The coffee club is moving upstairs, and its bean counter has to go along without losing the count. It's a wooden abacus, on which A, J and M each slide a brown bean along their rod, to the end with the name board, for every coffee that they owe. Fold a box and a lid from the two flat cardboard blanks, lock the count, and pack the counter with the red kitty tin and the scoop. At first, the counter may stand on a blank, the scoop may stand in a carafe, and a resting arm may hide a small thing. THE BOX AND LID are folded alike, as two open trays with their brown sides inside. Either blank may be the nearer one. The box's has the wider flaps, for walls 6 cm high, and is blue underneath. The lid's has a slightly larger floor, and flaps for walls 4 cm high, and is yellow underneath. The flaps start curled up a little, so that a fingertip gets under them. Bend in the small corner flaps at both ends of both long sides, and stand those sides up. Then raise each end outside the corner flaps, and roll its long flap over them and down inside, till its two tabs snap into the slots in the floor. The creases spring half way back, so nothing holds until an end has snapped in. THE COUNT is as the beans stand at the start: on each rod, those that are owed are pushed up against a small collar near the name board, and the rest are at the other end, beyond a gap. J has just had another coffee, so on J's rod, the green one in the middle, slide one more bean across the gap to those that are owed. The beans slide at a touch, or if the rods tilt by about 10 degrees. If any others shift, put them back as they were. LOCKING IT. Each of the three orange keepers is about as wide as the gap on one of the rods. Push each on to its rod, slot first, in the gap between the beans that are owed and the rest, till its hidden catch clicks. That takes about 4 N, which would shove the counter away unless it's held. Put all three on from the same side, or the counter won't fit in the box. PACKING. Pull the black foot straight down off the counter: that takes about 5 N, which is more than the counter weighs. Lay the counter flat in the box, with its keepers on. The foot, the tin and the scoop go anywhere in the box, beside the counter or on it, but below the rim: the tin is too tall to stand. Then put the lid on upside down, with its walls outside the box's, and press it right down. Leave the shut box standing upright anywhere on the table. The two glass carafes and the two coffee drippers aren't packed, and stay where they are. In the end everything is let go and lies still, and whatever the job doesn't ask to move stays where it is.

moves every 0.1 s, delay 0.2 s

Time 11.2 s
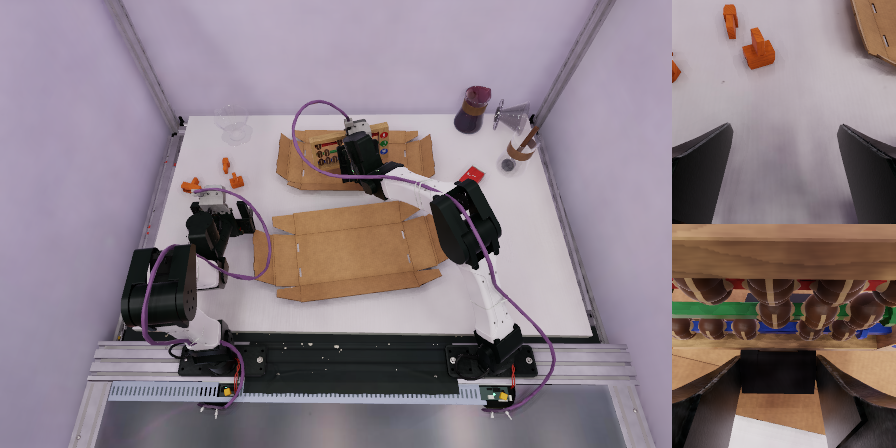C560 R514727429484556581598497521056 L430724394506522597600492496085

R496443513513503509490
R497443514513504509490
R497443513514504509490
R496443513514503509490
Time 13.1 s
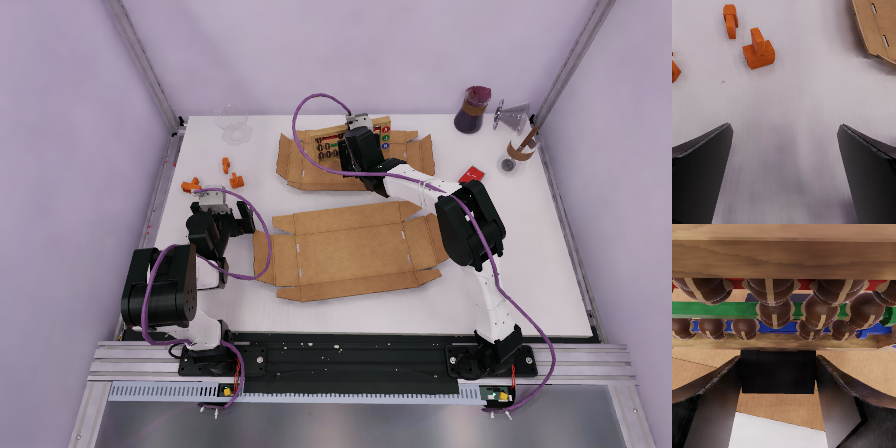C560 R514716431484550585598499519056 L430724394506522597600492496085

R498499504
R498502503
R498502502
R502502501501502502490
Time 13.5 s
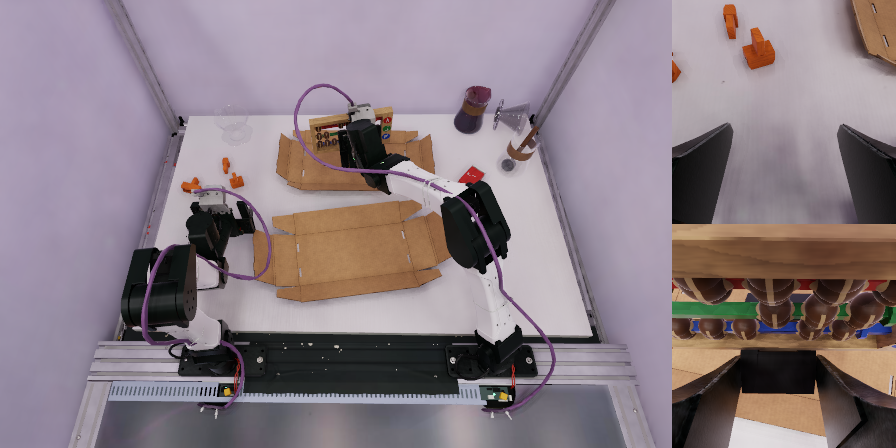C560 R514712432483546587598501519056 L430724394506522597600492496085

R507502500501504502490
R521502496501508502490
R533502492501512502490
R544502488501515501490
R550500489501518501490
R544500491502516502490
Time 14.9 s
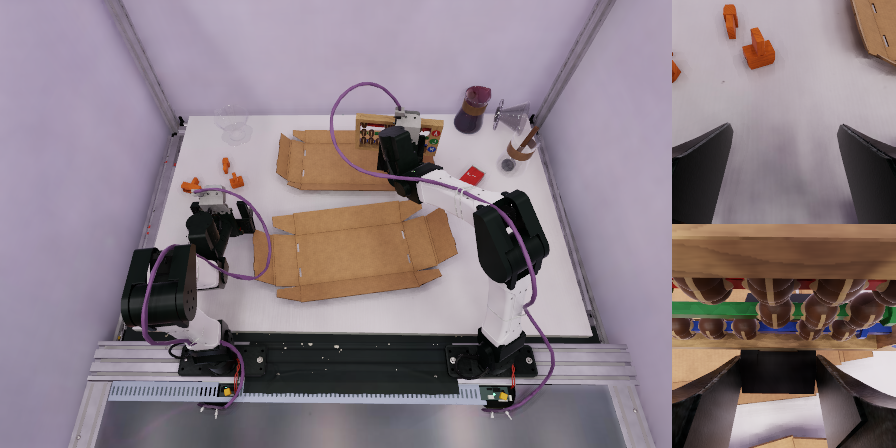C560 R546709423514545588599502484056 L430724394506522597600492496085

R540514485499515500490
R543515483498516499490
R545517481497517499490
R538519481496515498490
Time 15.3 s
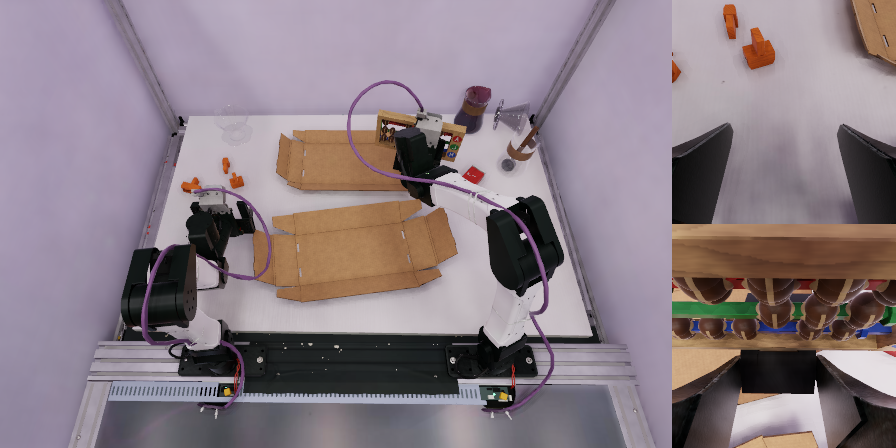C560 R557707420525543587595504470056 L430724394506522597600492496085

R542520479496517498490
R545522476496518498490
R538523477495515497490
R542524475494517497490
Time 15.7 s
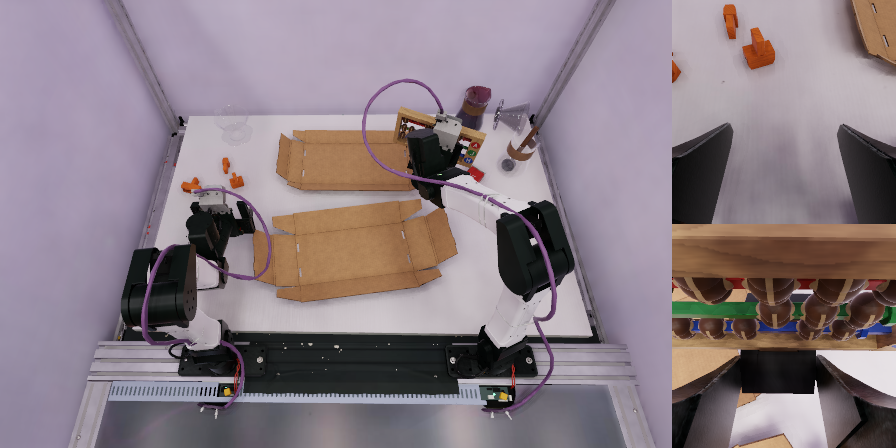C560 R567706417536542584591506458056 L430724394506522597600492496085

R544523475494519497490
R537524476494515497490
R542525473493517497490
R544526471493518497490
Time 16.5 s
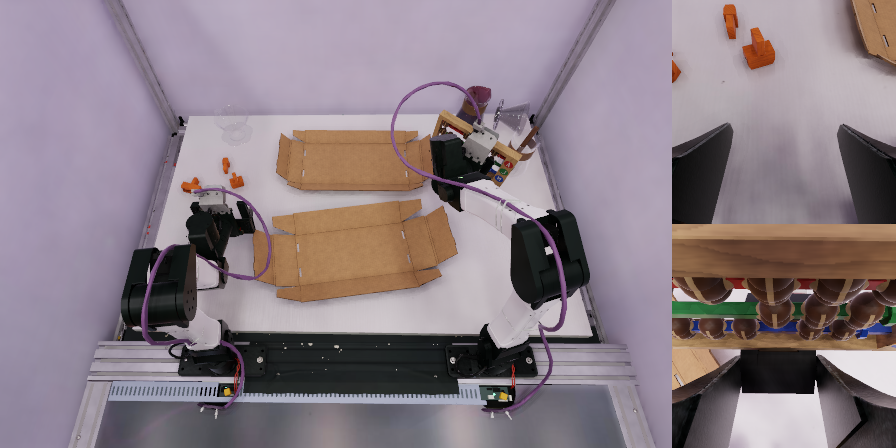C560 R588708408556542571575508435056 L430724394506522597600492496085

R541525469492518496490
R544524468492519496490
R536524471492516496490
R540525468491517496490
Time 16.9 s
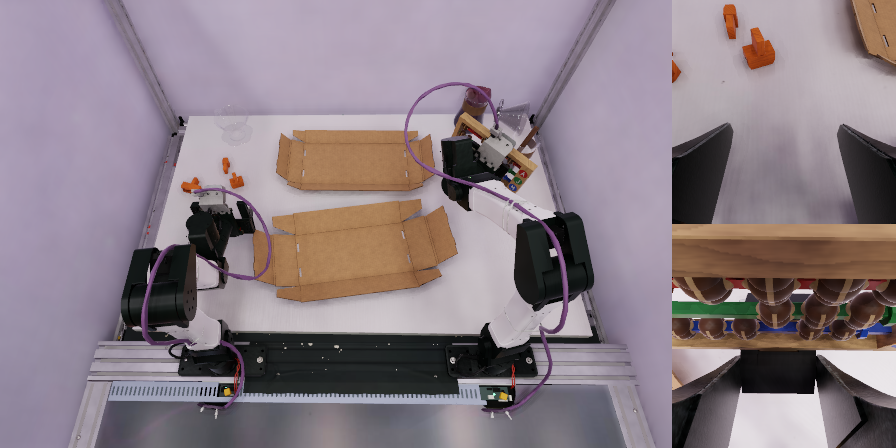C560 R597709404565543563566509425056 L430724394506522597600492496085

R542527466491519496490
R545532465491519496490
R545536464490519496490
R541543466490517495490
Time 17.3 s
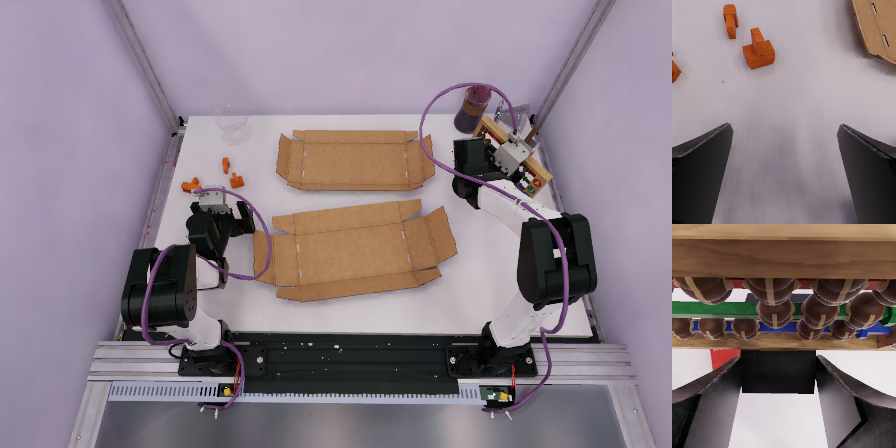C560 R607710400573543553554511416056 L430724394506522597600492496085

R535548470490514495490
R529552474489511496490
R525554478490509496490
R521551481490508496490
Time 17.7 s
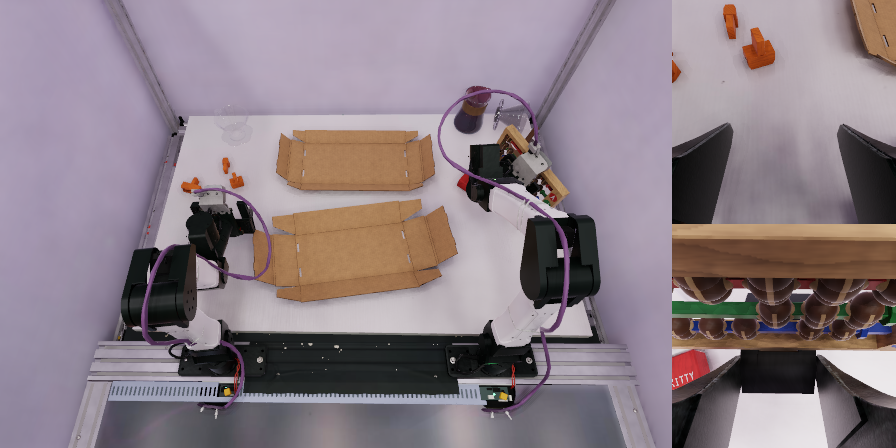C560 R618716394579543543543510410056 L430724394506522597600492496085

R514542483491506496490
R510538484491505496490
R508537484491504497490
R508539482490504497490
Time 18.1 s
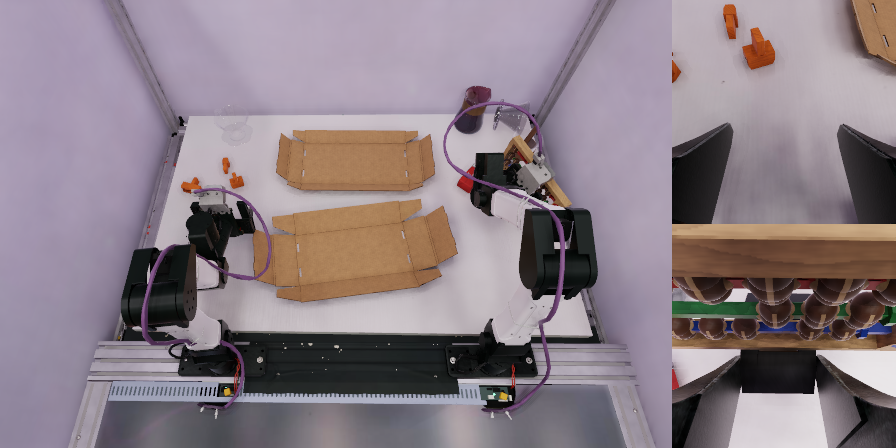C560 R621722394581544539539510409056 L430724394506522597600492496085

R508540480489504497490
R507540480489504497490
R505539480489504497490
R505538481489504497490
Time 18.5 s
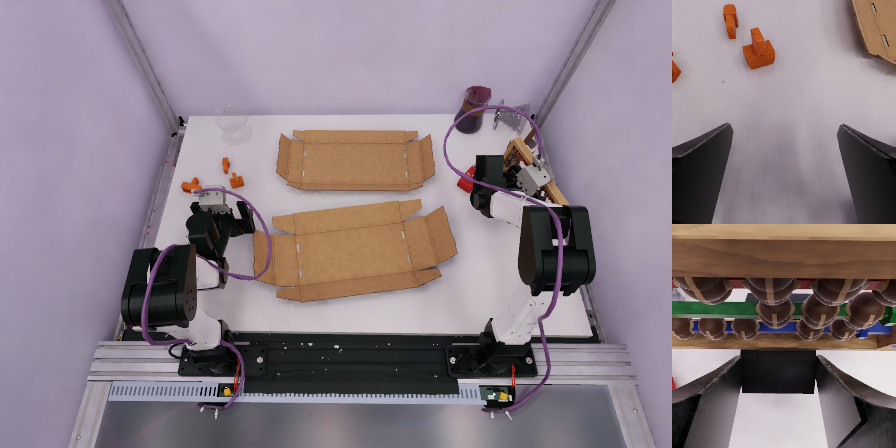C560 R622725394581543539538511408056 L430724394506522597600492496085

R505538480489503496490
R505536479489503496490
R505534479489503496490
R505531479488503496490
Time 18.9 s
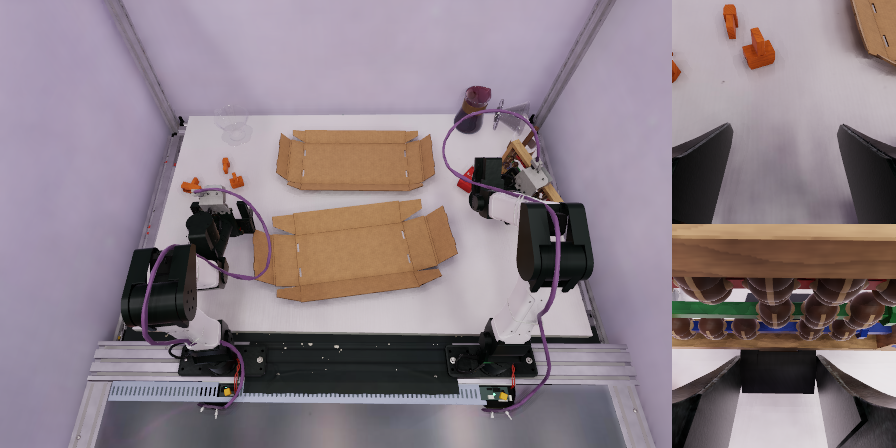C560 R622727394581543539538512408056 L430724394506522597600492496085

R505529479488503496490
R505529479488503496490
R505529478488503496490
R505529478488503496490
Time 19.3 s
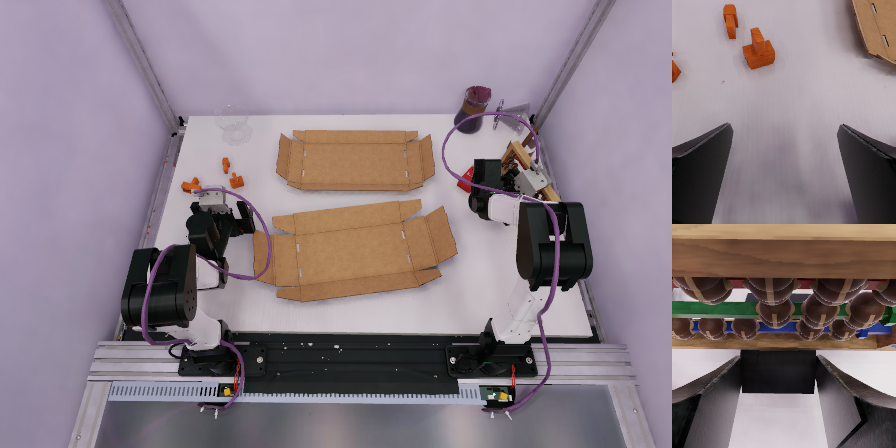C560 R622728395581543540538512408056 L430724394506522597600492496085

R505529478487503496490
R505530478487503496490
R505530478487503496490
R505529478487503496490
R505530478487503496490
R505530478487503496490
R505530478487503496490
R505530478487503496490
R505529478487503496490
R505527479488503497490
R503518484491502498490
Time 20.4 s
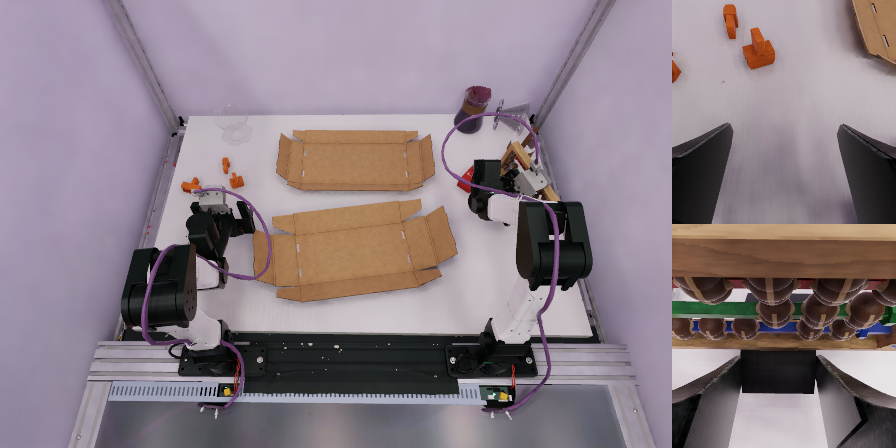C560 R622730393582543537537509408056 L430724394506522597600492496085

R503509489495502498490
R503507490495502498490
R503507490495502498490
R503508490495502498490
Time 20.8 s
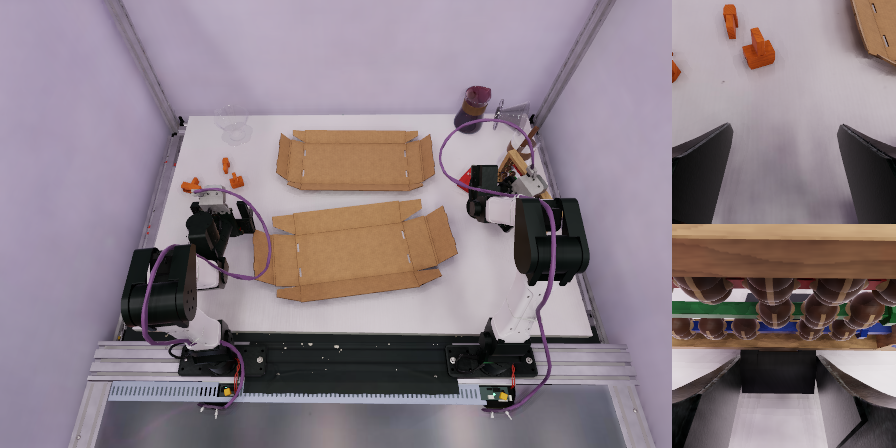C560 R623733391582544536537506407056 L430724394506522597600492496085

R503508490495502498490
R502508491495502498490
R502508491495501498490
R502508491495501499490
R503511489495501499490
R502514489494501499490
R502515488494501499490
R502516489494501499490
R502517488494501499490
R502517489494501499490
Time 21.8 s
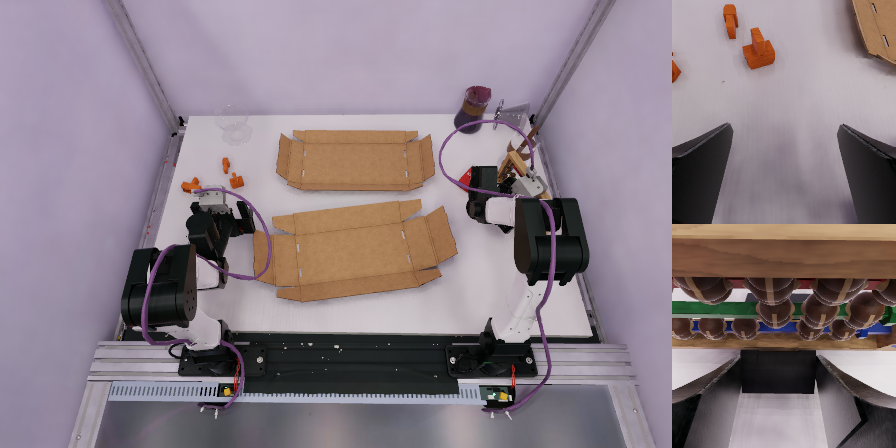C560 R623734391583544535537504407056 L430724394506522597600492496085

R502514490495501499490
R502512492496501499490
R502511492496501499490
R502511491495501499490
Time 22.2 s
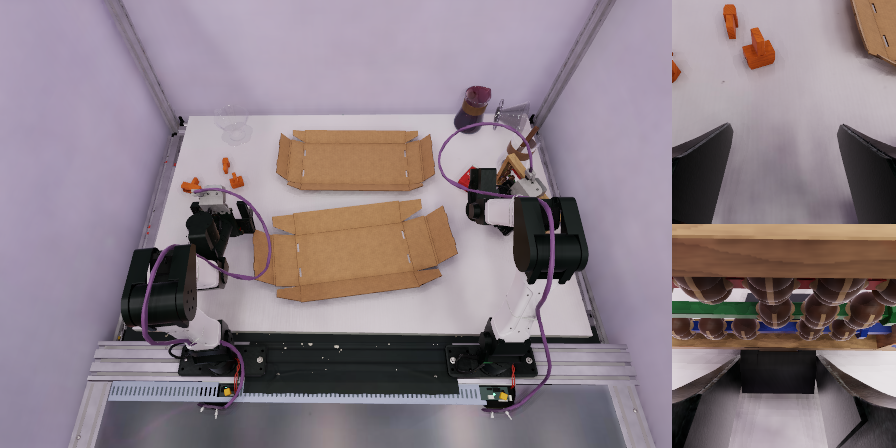C560 R623735390583544534537503407056 L430724394506522597600492496085

R502511491495501499490
R502511491495501499490
R502511491495501499490
R502511491495501499490
R502511491495501499490
R502511491495501499490
R501511491495501499490
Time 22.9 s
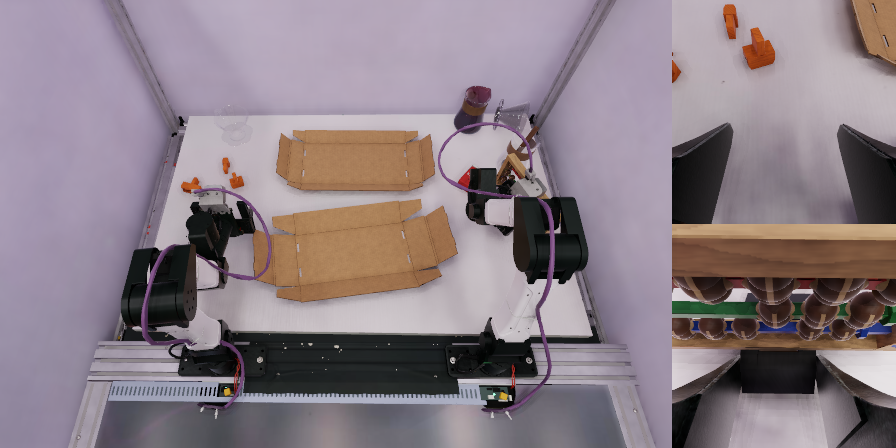C560 R623735390583544534536503407056 L430724394506522597600492496085

R500511492495500500490
R499511492495500501490
R499511492495499501490
R498511492495499501490
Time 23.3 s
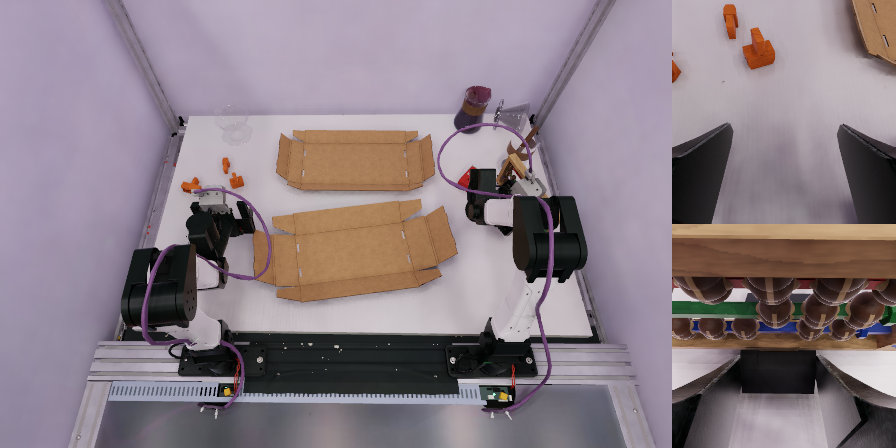C560 R624735390584542533535503406056 L430724394506522597600492496085

R498511492495499501490
R498512492495499502490
R498512492495499502490
R498512492494499502490
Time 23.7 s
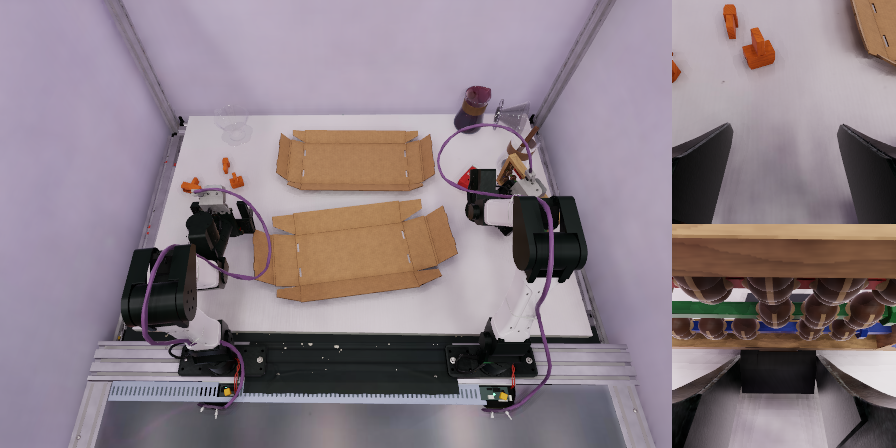C560 R624735390585542533535503406056 L430724394506522597600492496085

R498512492495499502490
R498512492495499502490
R498512492494499502490
R498512492494499502490
R498512492494499502490
R498512492494499502490
R498512492494499502490
R498511492495499502490
R498511493495499502490
R498510494495499502490
R498508494495499502490
R499507495495499502490
R499506496495499502517
R499505497495499502517
R492498495496499502525
R484487497499499502511
R474477496499498502507
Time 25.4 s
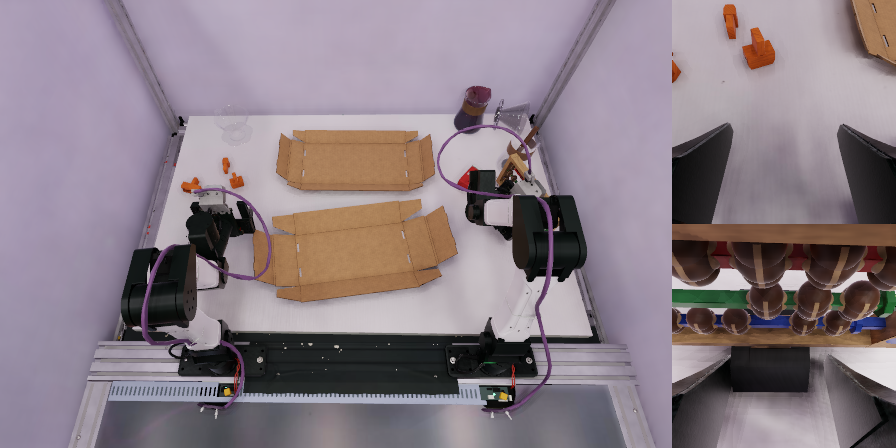C560 R624736388585543531534499406074 L430724394506522597600492496085

R465468495500498502500
R462461495500493503500
R465457496502490504500
R470456497501485505494
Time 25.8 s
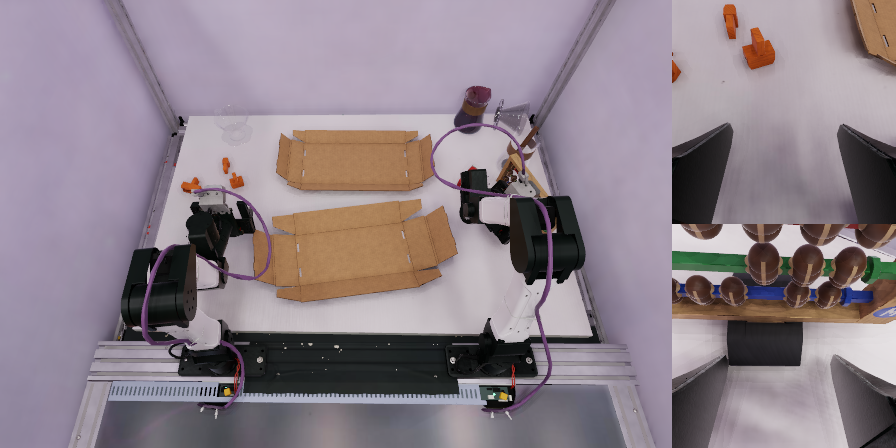C560 R616734385584546530536495407081 L430724394506522597600492496085

R471460500500480507494
R468469499496475508492
R465475499493472509500
R463476501493470509494
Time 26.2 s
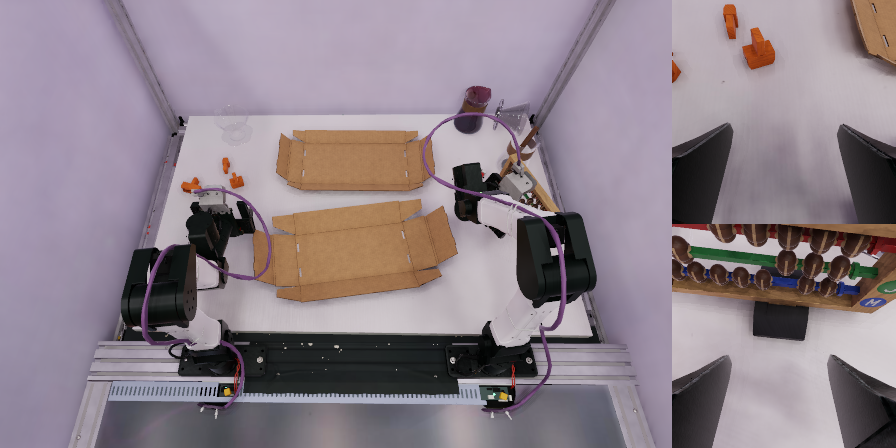C560 R610722384578547541548498412075 L430724394506522597600492496085

R461475502493469510500
R461476501493468510493
R460477500493467510495
R459477499493467510493
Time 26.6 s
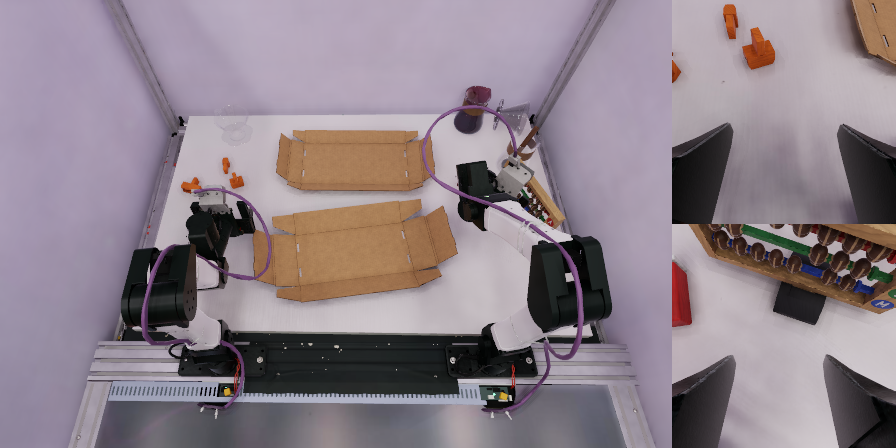C560 R604717385565554553564498423069 L430724394506522597600492496085

R457476499494467510500
R456476498495466509495
R455473498497466508500
R455473497498466506495
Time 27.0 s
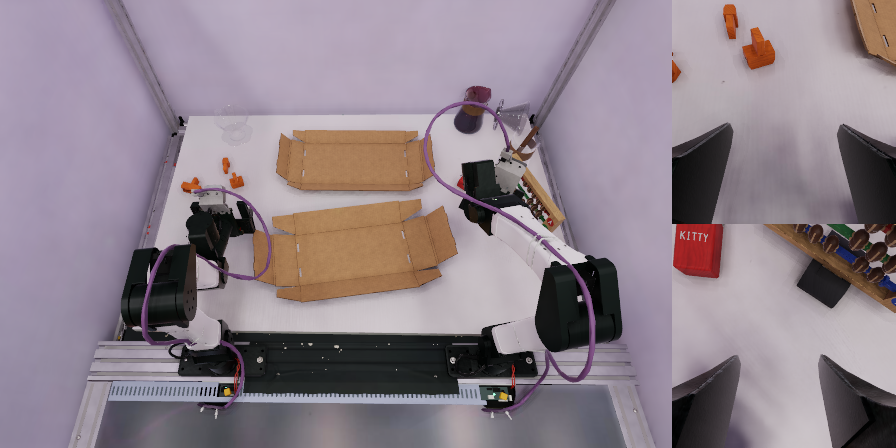C560 R596714383547564561581496441061 L430724394506522597600492496085

R455472496498466505500
R455474495499465505500
R456475493499465505500
R456477491499465505495
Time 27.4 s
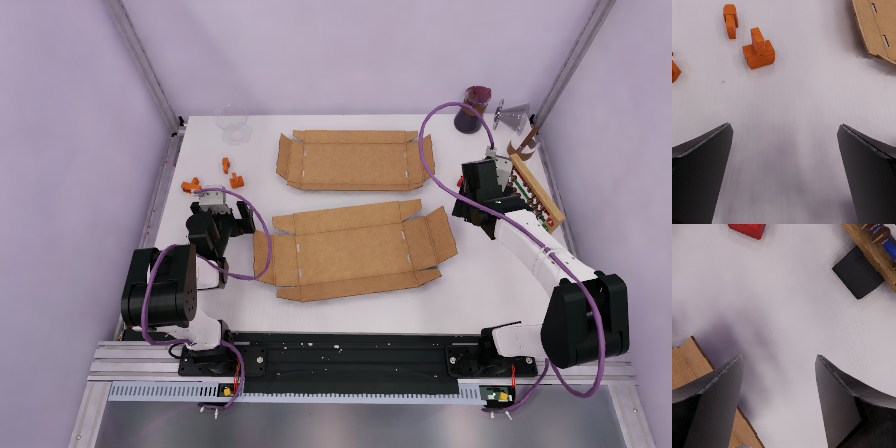C560 R586712381526571566594496467056 L430724394506522597600492496085

R455477490499466504495
R454477489499466504494
R454476489500466505500
R455476488500466506500
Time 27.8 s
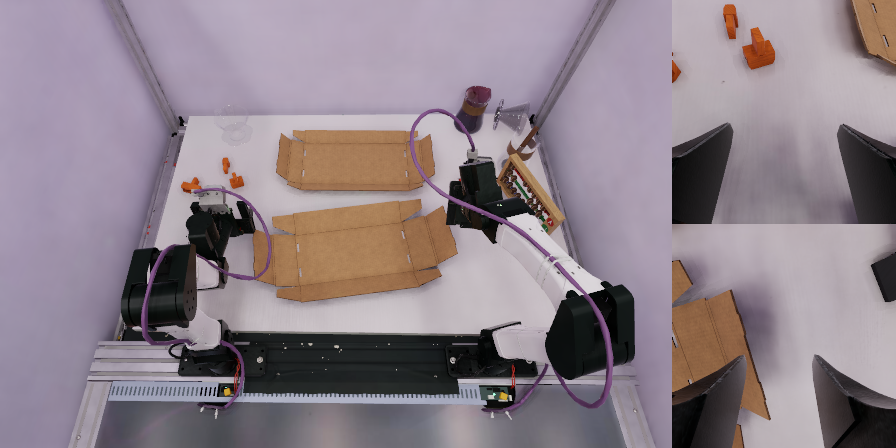C560 R577711377507576564600496494051 L430724394506522597600492496085

R456476487500466506500
R456476486500465506495
R456477485500465506495
R457478484500465506495
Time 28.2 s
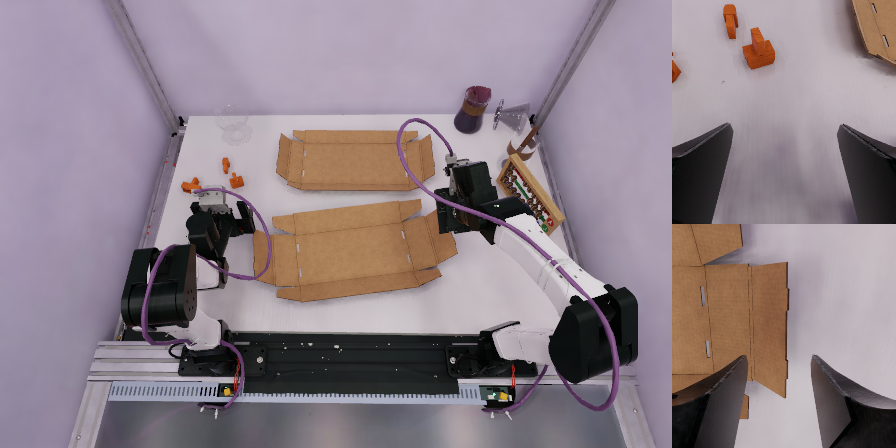C560 R568710373490580559598498519048 L430724394506522597600492496085

R458479482500466506500
R459481481503466505500
R459483480506466505500
R460484479509467504500
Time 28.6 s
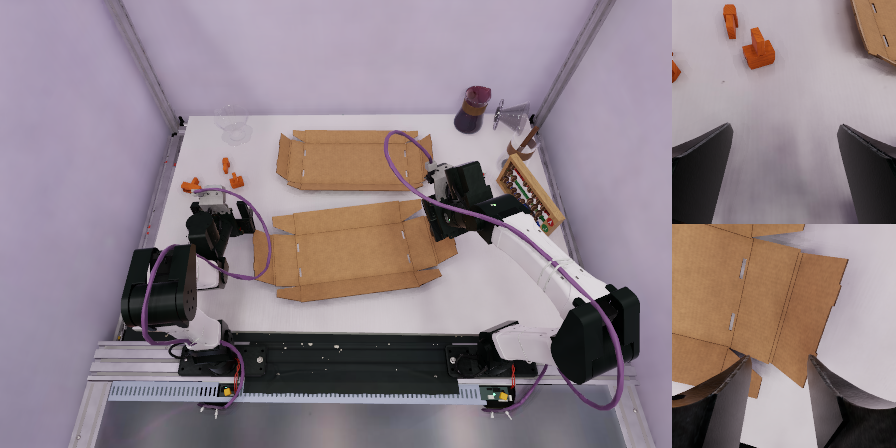C560 R560710369478583551591499541044 L430724394506522597600492496085

R463486478512467504500
R465490476514468503500
R465491478515468503500
R464490480516468504500
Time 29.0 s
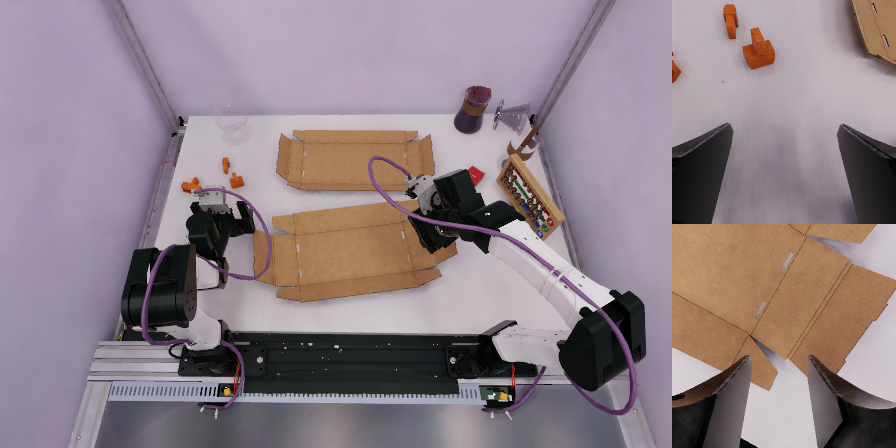C560 R552710361466582545575495566044 L430724394506522597600492496085

R464489482516469504500
R465490482516469505500
R465490480516469505500
R465490480516469505500
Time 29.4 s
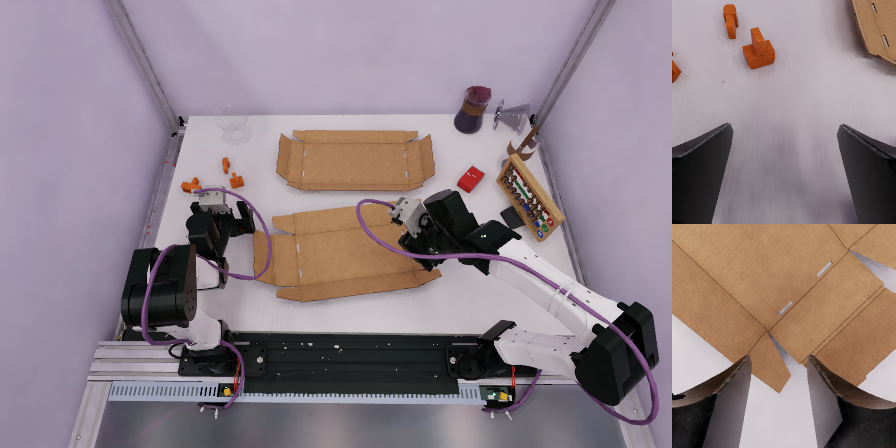C560 R546712355459581542558487581044 L430724394506522597600492496085

R465490479516469505500
R465490479516469505500
R465491479516469505500
R466497481516470505500
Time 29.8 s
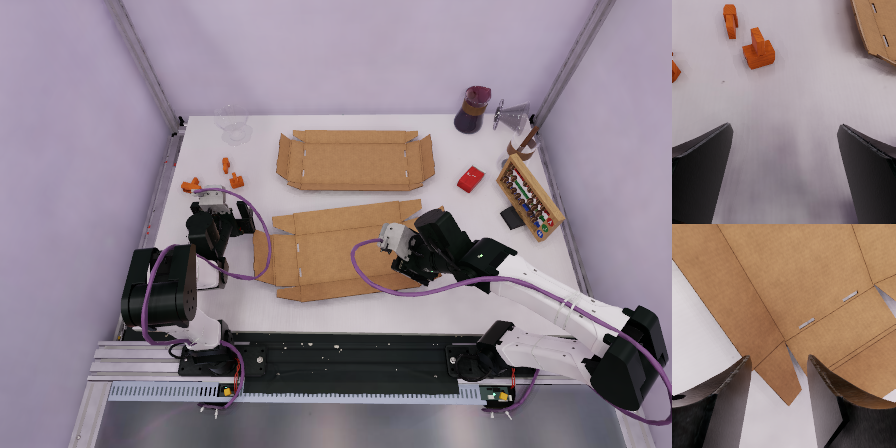C560 R538715347450578537531477592044 L430724394506522597600492496085

R467501483515471506500
R472499489513477506500
R474498494511481508500
R475496498510484509500
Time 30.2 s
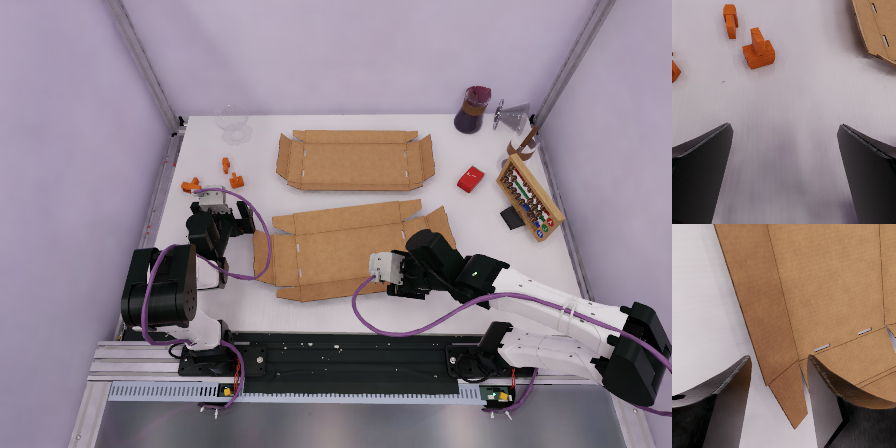C560 R534720341445578531510469595044 L430724394506522597600492496085

R476499498508486509500
R477499496507486508500
R476497495506487509500
R476494495505487509500
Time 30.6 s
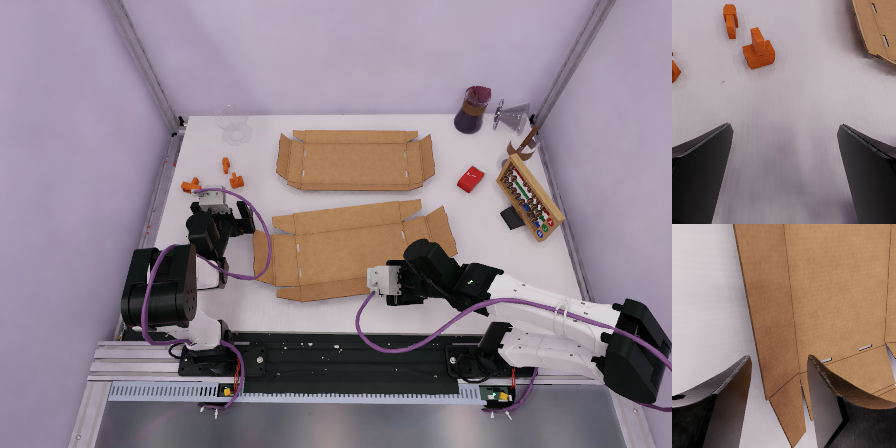C560 R532725340443577530500463593044 L430724394506522597600492496085

R477494495504488509500
R478494495504488509500
R478495494503488509500
R479494494503489509500
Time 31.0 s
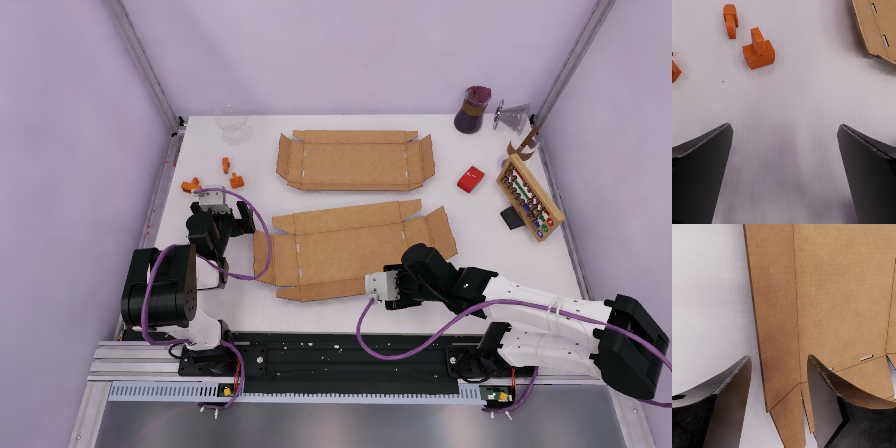C560 R531728340442576530496460592044 L430724394506522597600492496085

R478490494502490509500
R479488494502491509500
R480486494502491509500
R481487495502491509500
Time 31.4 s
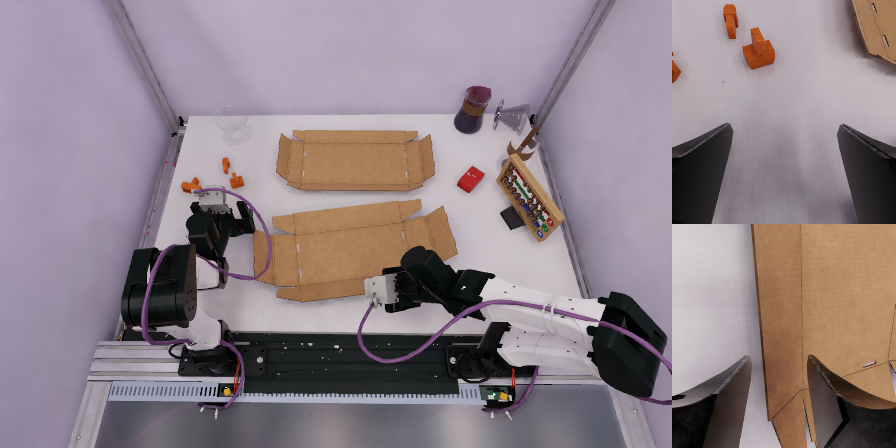C560 R530729340441575529493459591044 L430724394506522597600492496085

R482487495501492508500
R482487494501492508500
R482488494501492508500
R482487494501492508500
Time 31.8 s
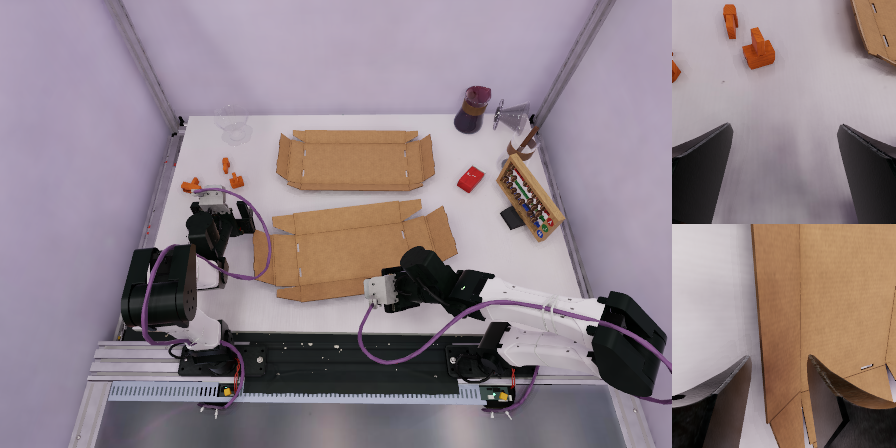C560 R530729340441575529492459591044 L430724394506522597600492496085

R483487494501492508500
R483487494501492508500
R482487494501492508500
R483487494501492508500
R483487495501493508500
R483487495501493508500
R483487495501493508500
R483487494501492508500
R483487495501492508500
R484488495501493508500
R485488496501494507500
R486489496501494507500
R487489496501495507500
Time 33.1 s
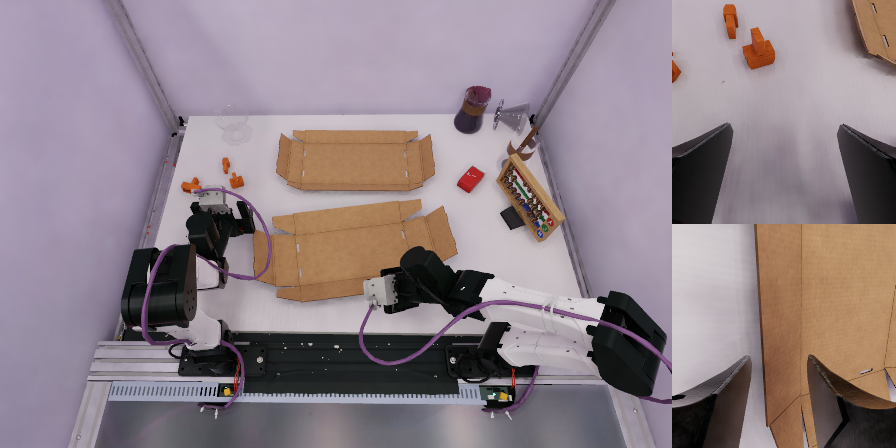C560 R529729339439574528492458591044 L430724394506522597600492496085

R487489496501495507500
R487490496500495507500
R488490496501495506500
R488490496500495506500
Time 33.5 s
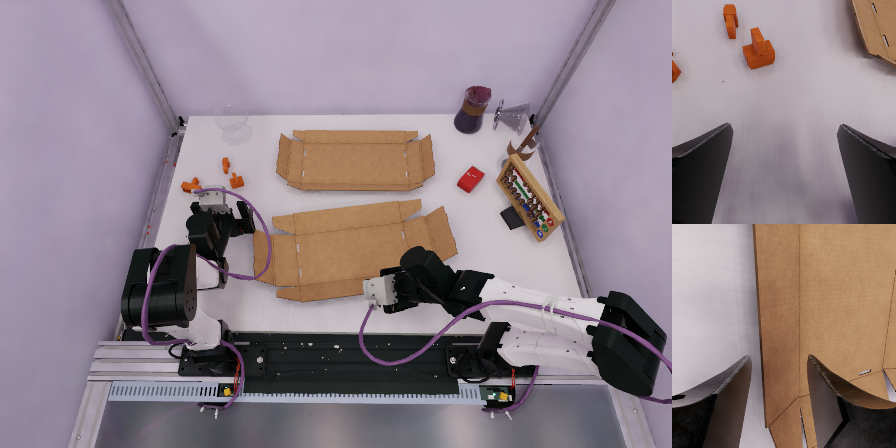C560 R528728339439574528492458590044 L430724394506522597600492496085

R480495494500494506500
R473499492500493506500
R473499492500494506500
R474499496501496507500
R476497502502498508500
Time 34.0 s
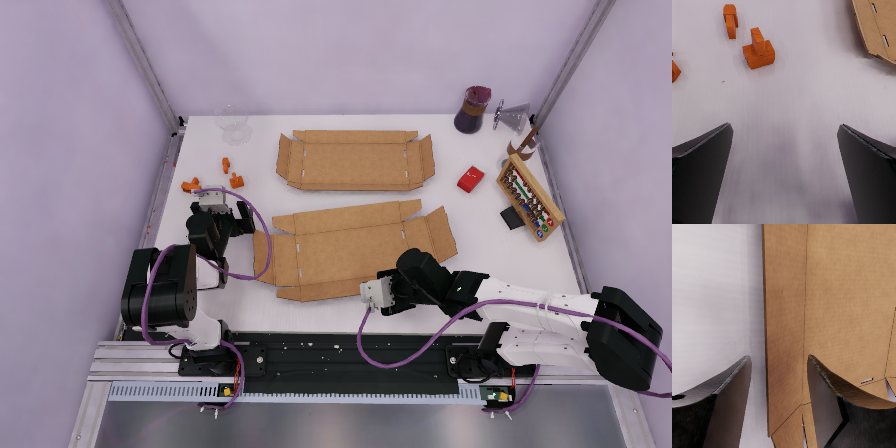C560 R525731337439575525487459590044 L430724394506522597600492496085

R479495503501499508500
R481498502501499507500
R482496502501499507500
R481497502501498507500
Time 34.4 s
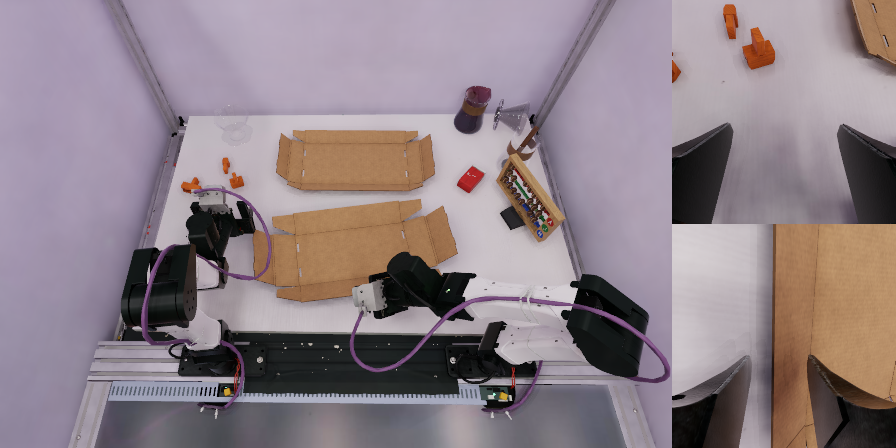C560 R522733338438574525487459590044 L430724394506522597600492496085

R484496501500498506500
R484495501500498506500
R484494501501498506500
R482495501501499507500
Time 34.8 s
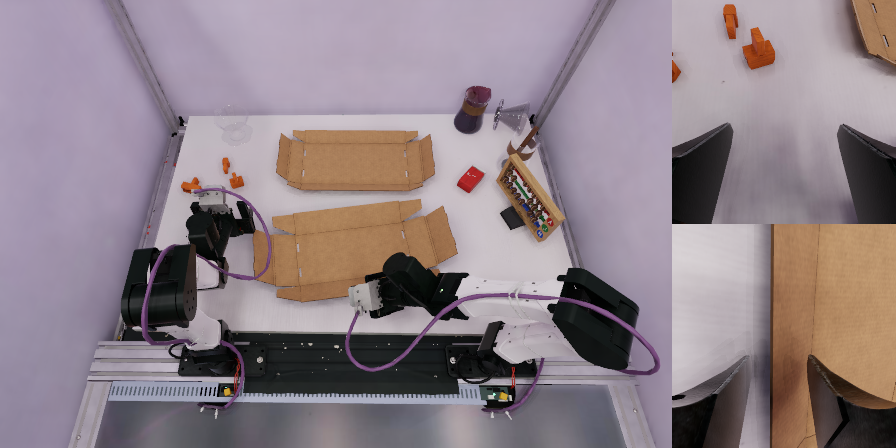C560 R520735338438574525487459590044 L430724394506522597600492496085

R482495501501498507500
R483492501501498507500
R487492500500498506500
R489493499500498505500
